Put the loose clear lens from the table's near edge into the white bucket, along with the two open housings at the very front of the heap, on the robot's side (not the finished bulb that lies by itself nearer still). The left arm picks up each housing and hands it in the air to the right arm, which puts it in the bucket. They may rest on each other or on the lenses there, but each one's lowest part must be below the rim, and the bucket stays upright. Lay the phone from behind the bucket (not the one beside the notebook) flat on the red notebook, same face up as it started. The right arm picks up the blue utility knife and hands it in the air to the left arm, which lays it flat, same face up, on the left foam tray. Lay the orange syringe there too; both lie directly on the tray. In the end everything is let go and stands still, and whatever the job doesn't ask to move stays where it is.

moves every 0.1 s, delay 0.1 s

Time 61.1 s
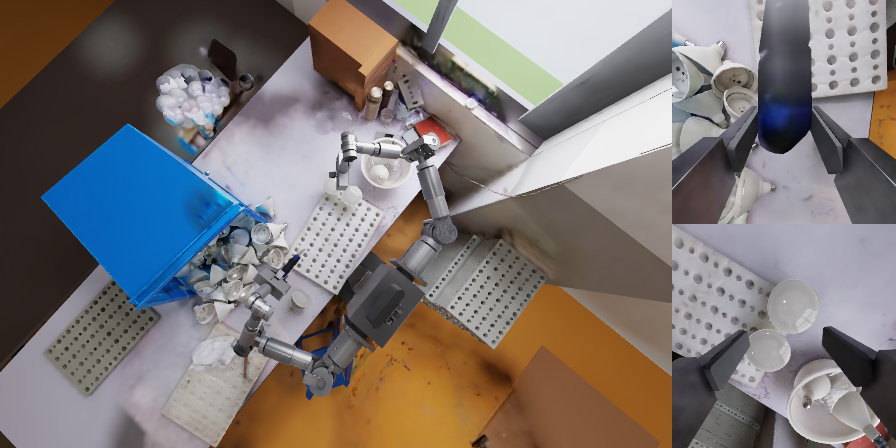C584 R499811342486599498503502600061e581765357 L428817219519594527580501439037e393794140

R525510555500524496500 L463509450502494498490
R527512554500524496500e519508506 L463508449502495498490
R529514553499524496500e518509505 L463508449503495498490
R530517550498523497500 L463508449502494497490
R532518549498523497500 L463509448502493497490
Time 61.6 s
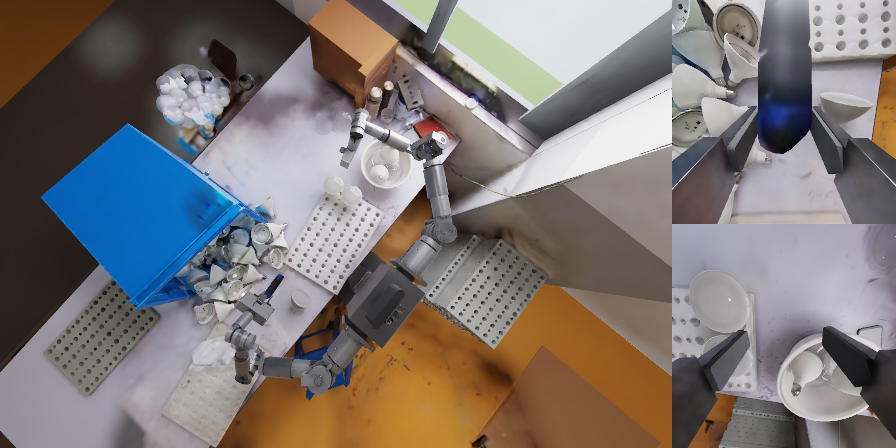C584 R513817371493600503547501588061e591767360 L409821193520592534584502445037e393802107

R534519548497524497500 L464508448502493498490
R535520546497524497500 L465509447502493498490
R535521545497523496500 L467509447502490498490
R535522545496523496500 L468510446501488498490
R534526542497521498488 L471510444501487499490
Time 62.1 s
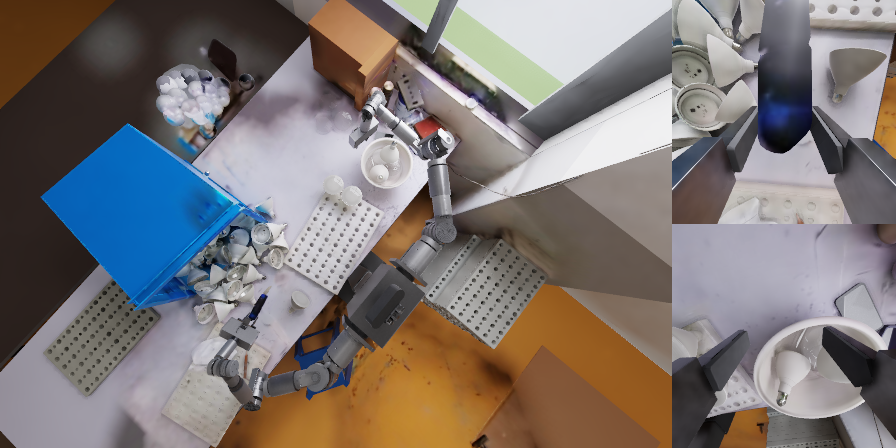C584 R531827397500600499580500560061e598770362 L390825166518589541590502457037e404804078

R533530540498518498488 L473510443502485499490
R531537534498511498466 L475511441501482499490
R527542527498505499469 L477512439500480499490e545472445
R522537519499503499470 L480513437499479499490e554444442
R517529512500501500478 L486514445499480498490
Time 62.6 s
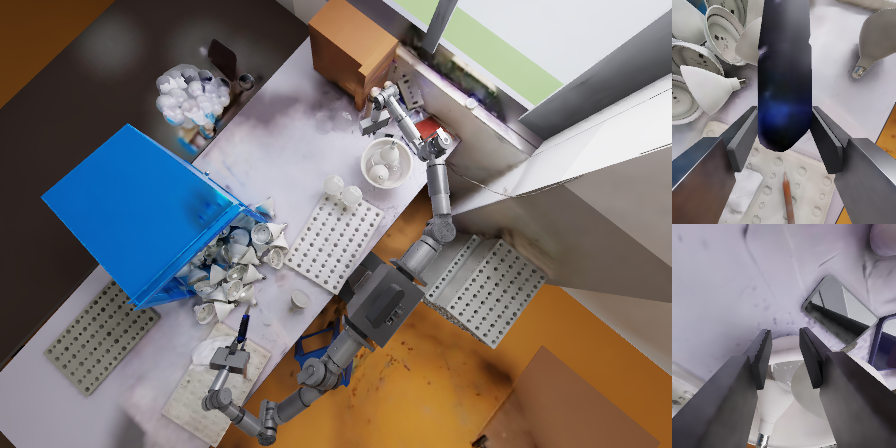C584 R547845416502600496592499540012e599775362 L376829138504586550599503486037e423797051

R509515506 L493513457496486498490
R504505501 L492516453498483497490e520547493
L488516446501478498490e522568498
L485514448504477499490
L485514446503477499490
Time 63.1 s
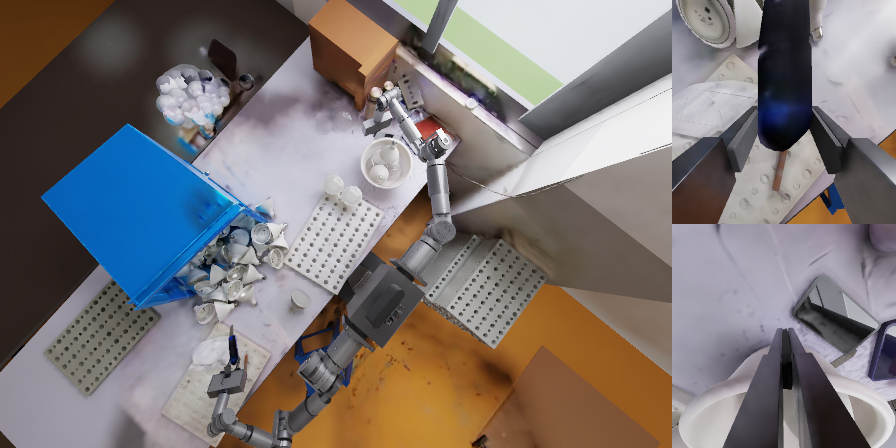C584 R550851418503600496592499540000e601778362 L368833114489587547598503518037e438800040

L484512445503476500490
L485512445503476500490e518532505
L485512444502477499490e513527506
L483511445502477500490
L483513447502477500490
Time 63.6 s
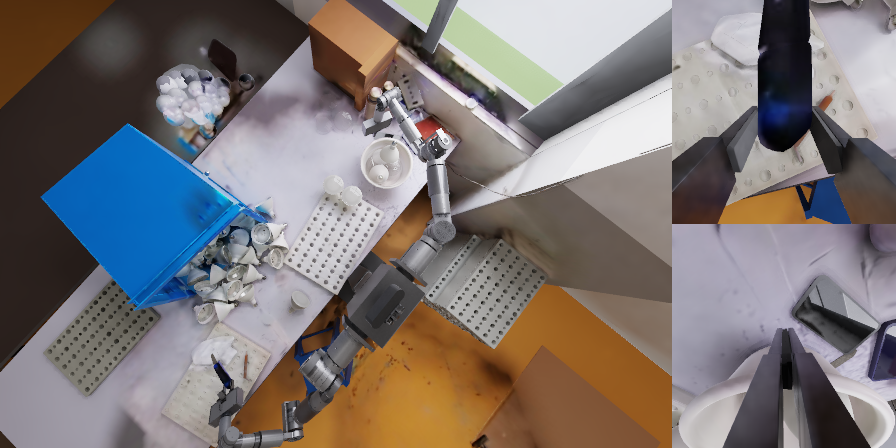C584 R550851418503600496592499540000e601778362 L359839083469586541581502559037e448817041

L485516448502478500490
L487523456501482500490
L489529464501486500490
L492528473501489499490e504517509
L495526480500492499490e502515509
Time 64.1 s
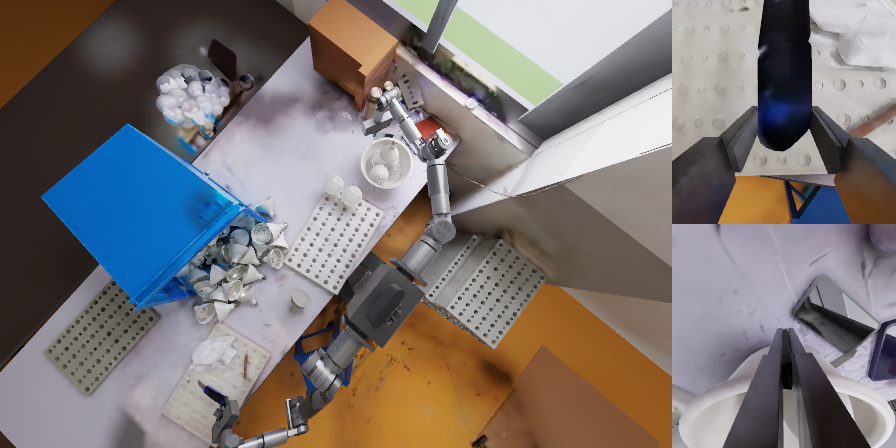C584 R550851418503600496592499540000e601778362 L350850055454585527552501585037e453824043

L496514492501496500490
L500504499
hold
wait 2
R501510497497501499500 L500507500
R502521494495501497500 L500514500
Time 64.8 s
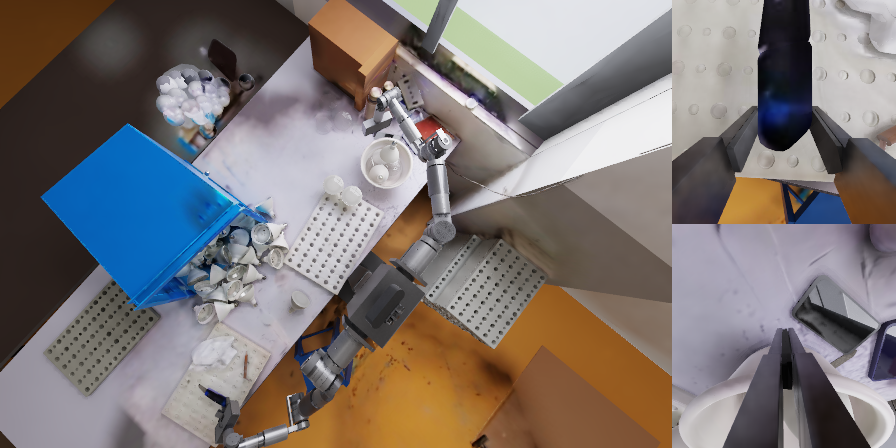C584 R550852418503600495592499540000e600779362 L349856052454585525547500588037e454828045

R501530492494501497500 L500518501
R501534490493501497500 L500519501
R501532492494501498500 L501519501
R499528494497501499500 L501518501
R500524495 L501511500500500500522
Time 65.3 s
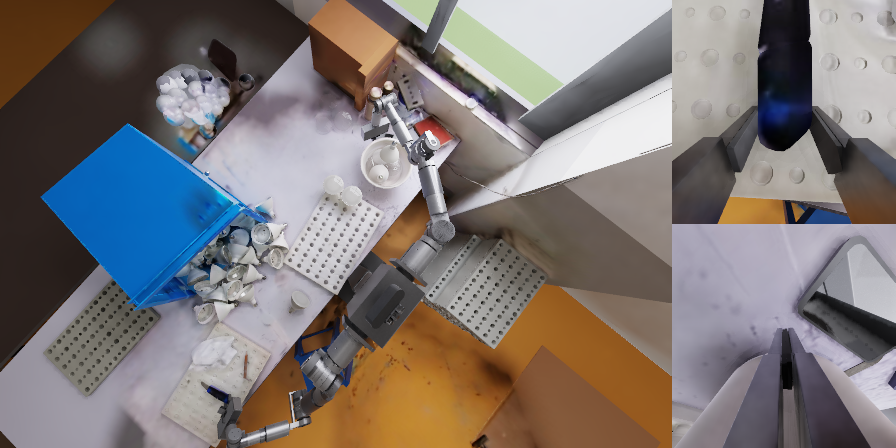C584 R552865415506599486592500538000e590783361 L349863052453585525547500588037e456831046

R501522497 L501504500500500500522
R501516499 L500488500500500500515
R500511499 L500474500
R505506501 L499462499
R510502502 L499456499
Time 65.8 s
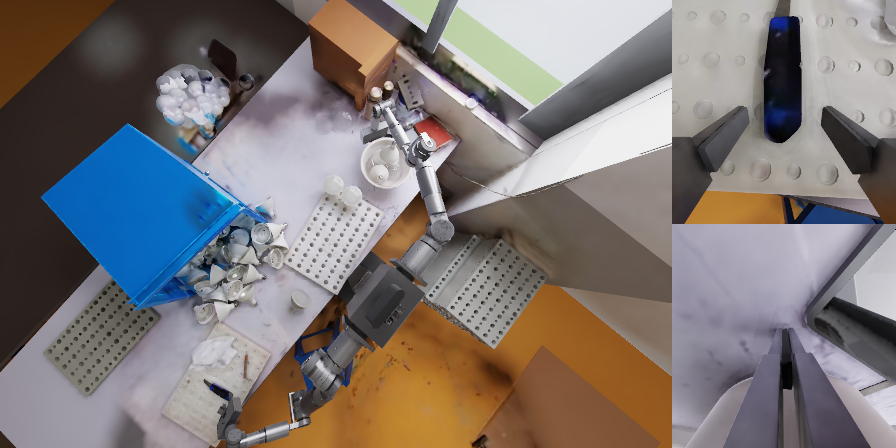C584 R552875414507599485593499538000e589788360 L349860052454585525547500588058e455830046

R510500505 L499460499
R509500508502500500500 L498466499
R506500510503500501500 L499481499e492493499
R506501511504500502500 L499494499e496500502
R505501511504500502500
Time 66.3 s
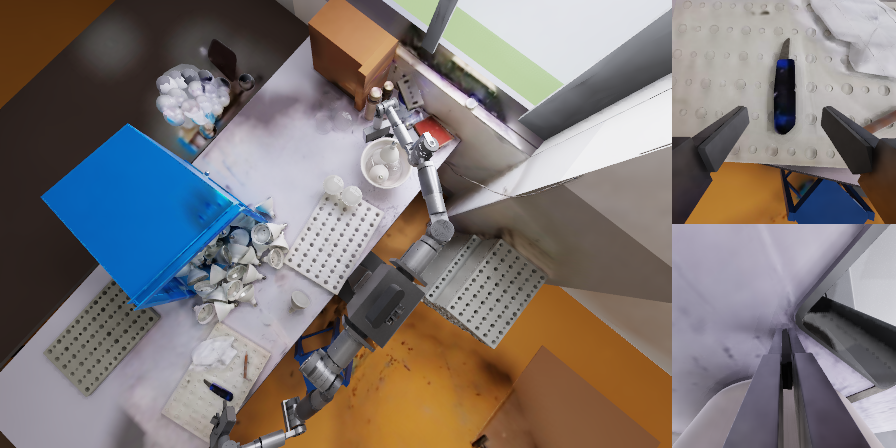C584 R555875417505599488592499538000e592788360 L349844052453585525547501588058e450822042

R507501511504500501500
R505500511504500501500
R506500511503500501500
R505500511504500502500
R504500511504500502500
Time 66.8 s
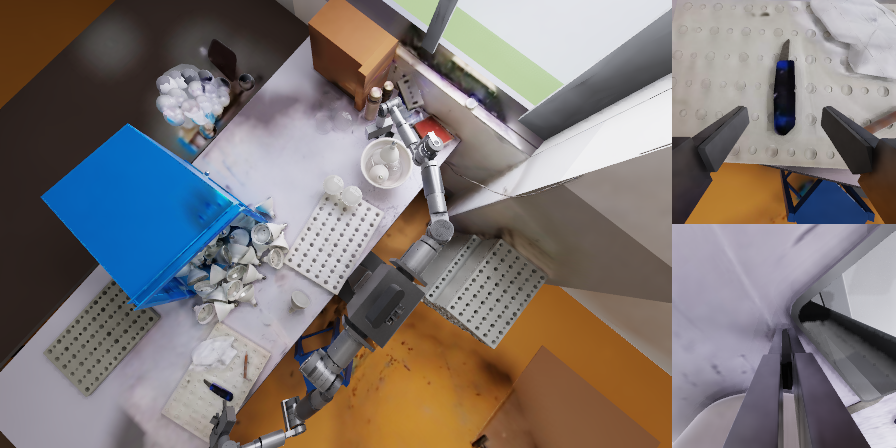C584 R557875423502600495592499538000e598788361 L349843052453585525547500588058e450822043

R505492505
R501482498
R499475499
R500472501
R500477505502495501514
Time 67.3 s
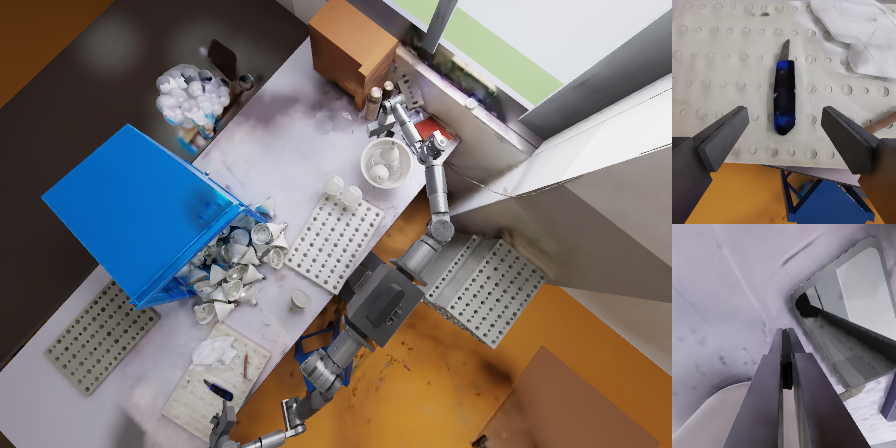C584 R558870425502600498593499538000e602786362 L349843052453585525547500588058e450822043

R500483509503491502510
R501490510503489503513
R501495511503488503510
R502497511503488502515
R501497510503488503512
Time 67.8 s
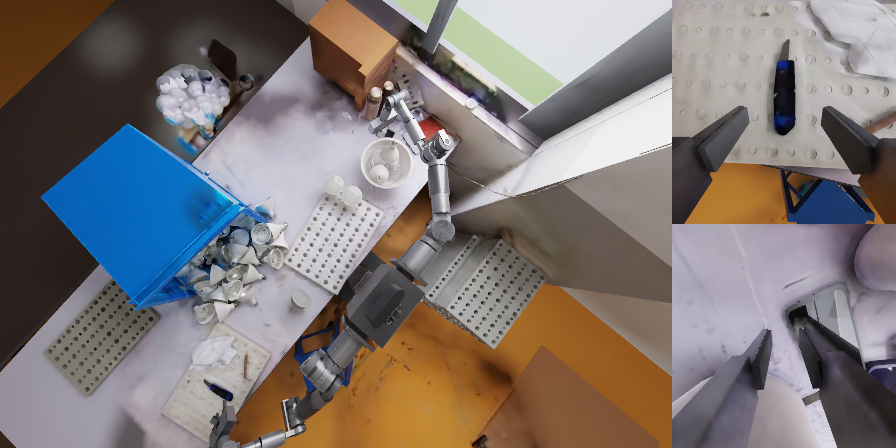C584 R559862429498600502583500556027e605783362 L349843052453585525547500588058e450822043

R501496510503488503515
R502496511503488502512
R501497511503488503515
R500497510503489503512
R501497510503489503515
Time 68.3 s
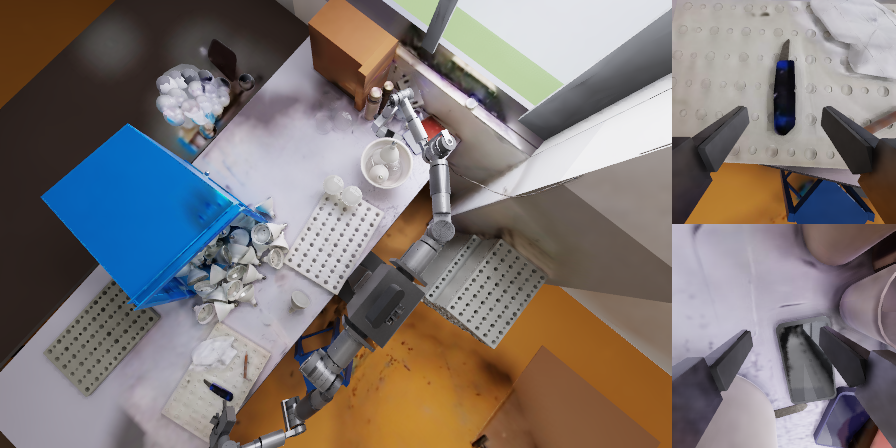C584 R558860434492599507568501573055e607782362 L349843052453585525547500588058e450822043

R501496510503488503512
R502497509503489502513
R501497509502490502510
R500498505501495501500
hold
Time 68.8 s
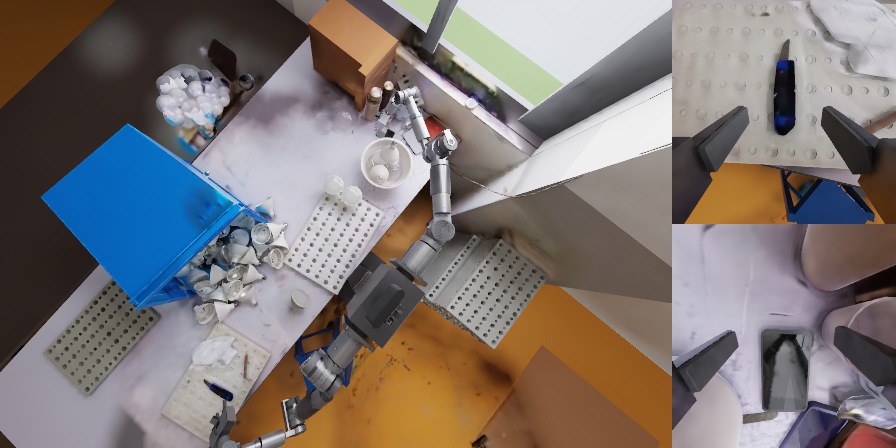C584 R560859440486599509551499586080e607782362 L349843052453585525547500588058e450822043

hold
hold
hold
R499510501500501501500
R499520503501502501500
R499527502501503501500
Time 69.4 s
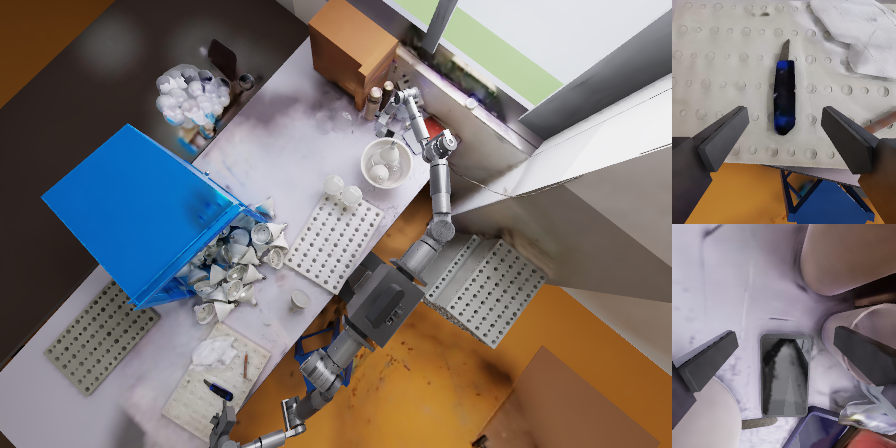C584 R559861441484598510551499586080e607783362 L349843052453585525547500588058e450822043

R498529502500504501500
R500525501
R499520499
R499517499
R499515499
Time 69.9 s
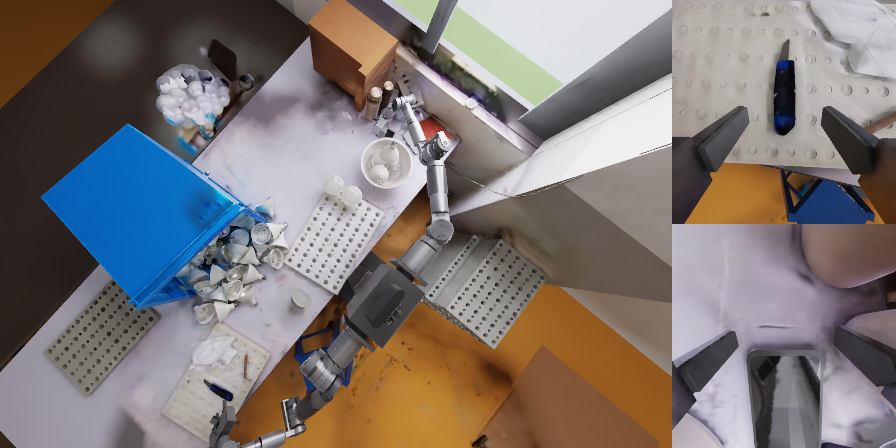C584 R558873442484598512555499584080e605788362 L349843052453585525547500588058e450822043

R504508497
R508503494498500498500
R511501494498500496500
R508500495498500496500
R508500495498500497500
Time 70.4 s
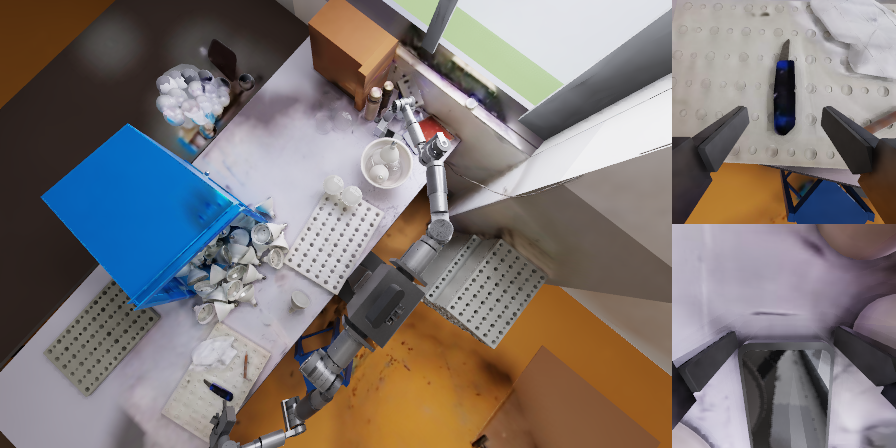C584 R561876440487599509555499584080e605790362 L349843052453585525547500588058e450822043

R507499495498500497500
R506500497499500498460
R500500500500500500460
R501500500500500500460
R499500500500500500460
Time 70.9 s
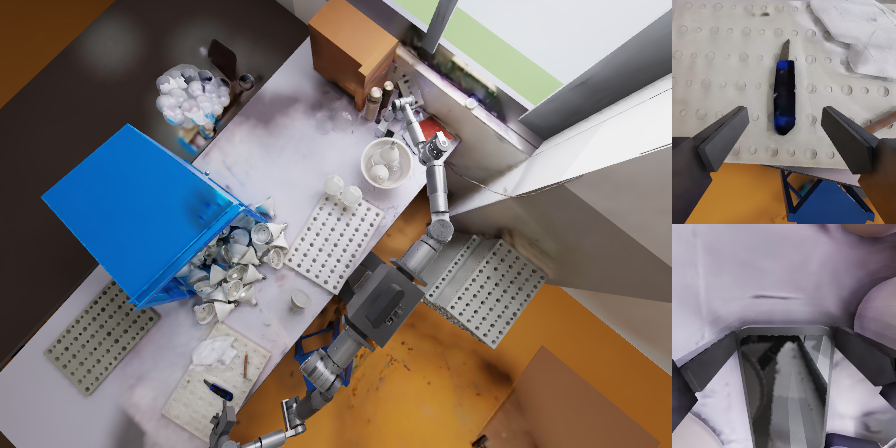C584 R563876438490599507555499584079e605789362 L349843052453585525547500588058e450822043

R500500500500500500460
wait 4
R499493500
R499486501
R499490501
R500497501
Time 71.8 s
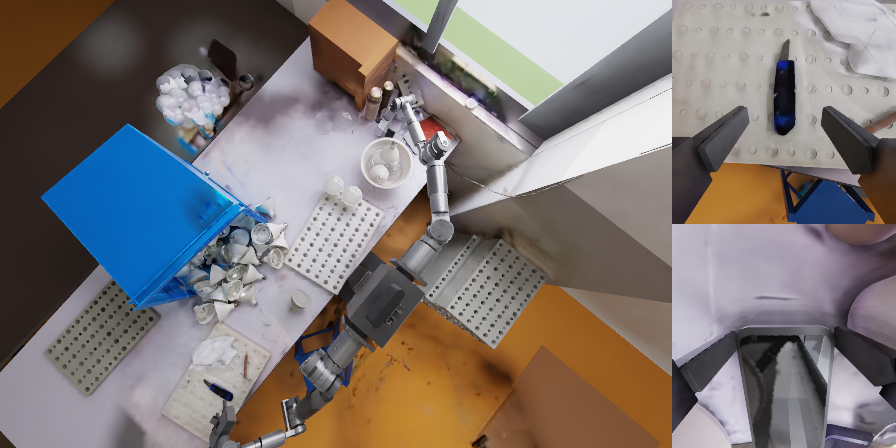C584 R563873438490599507555500584079e605788362 L349843052453585525547500588058e450822043

hold
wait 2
R500488497500498500490
R501476495500496500490
R504468497501495500490
R506464499501495500490
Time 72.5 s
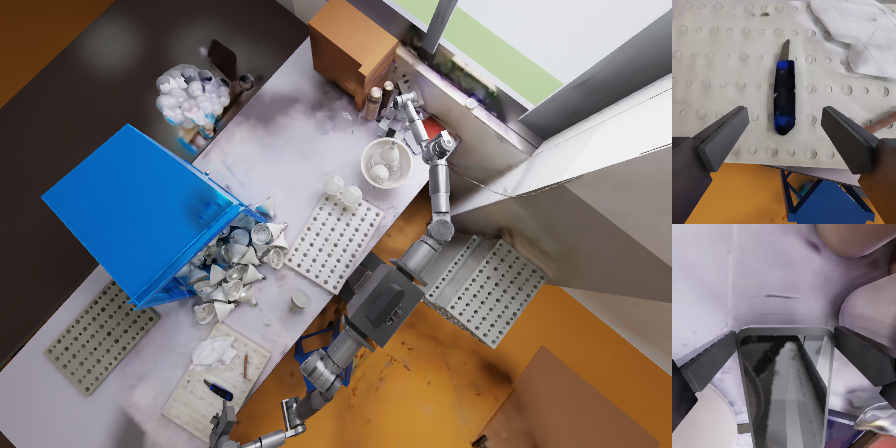C584 R564866436490599506551500586079e609785362 L349843052453585525547500588058e450822043

R509458501500497500490
R511453502
R514449495501505501490
R518447487501510501490
R535462480501510500490
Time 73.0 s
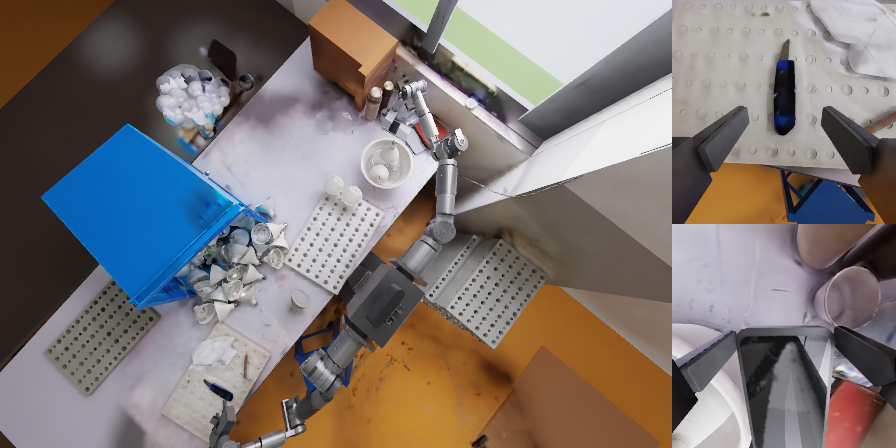C584 R569843434490599506553500585079e619776362 L349843052453585525547500588058e450822043

R546477475501509500490
R556491475501509500490
R559500477501508500490
R563505488500507499490
R564506500500507500490
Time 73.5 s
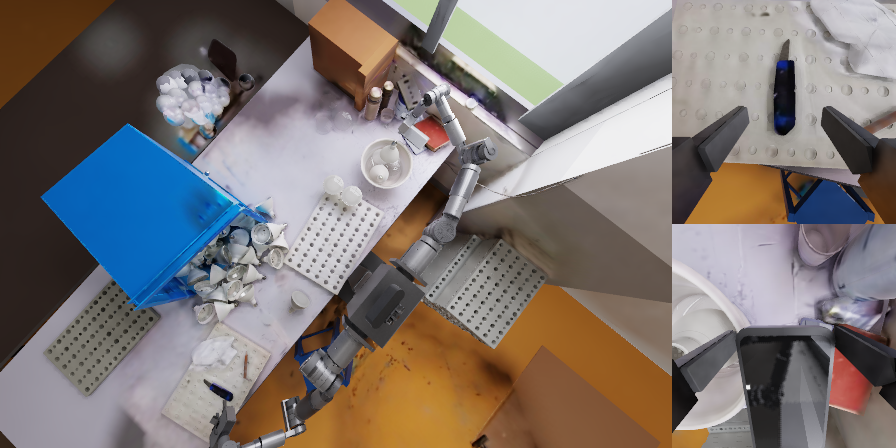C584 R593834421491599509566499575079e646773354 L349843052453585525547500588058e450822043

R558507516500507500490
R554509528500506499490
R546511533499504500490
R542512535499504501490
R528522527500504501490
